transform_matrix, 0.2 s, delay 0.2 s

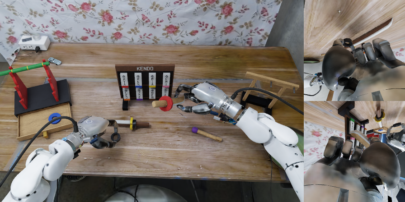R 514 -126 185, 4 89 -45, -85 -20 -48, 24, tips 31 -142 244, 31 -176 244, 29 -143 144, 51 -138 138, 63 -148 117. L 423 111 79, 6 -34 -94, 100 -2 7, 32, tips -45 149 230, -44 193 230, -14 157 133, 6 160 130, 24 168 117. Camera 32 -28 877, 57 0 -82, -1 -100 0
right matrix: 0.518 -0.854 0.040 0.514 -0.403 -0.202 0.893 -0.126 -0.754 -0.479 -0.449 0.185; gripper: 0.024; thumb: 0.031 -0.142 0.244; index: 0.031 -0.176 0.244; middle: 0.029 -0.143 0.144; ring: 0.051 -0.138 0.138; little: 0.063 -0.148 0.117
left matrix: 0.037 0.998 0.059 0.423 0.941 -0.015 -0.337 0.111 -0.335 0.068 -0.940 0.079; gripper: 0.032; thumb: -0.045 0.149 0.230; index: -0.044 0.193 0.230; middle: -0.014 0.157 0.133; ring: 0.006 0.160 0.130; little: 0.024 0.168 0.117

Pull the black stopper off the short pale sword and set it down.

right matrix: 0.518 -0.854 0.041 0.514 -0.403 -0.202 0.892 -0.126 -0.754 -0.479 -0.449 0.185; gripper: 0.005
left matrix: 0.034 0.999 -0.001 0.424 0.963 -0.033 -0.268 0.126 -0.268 0.008 -0.963 0.043; gripper: 0.016; thumb: -0.045 0.148 0.230; index: -0.043 0.193 0.230
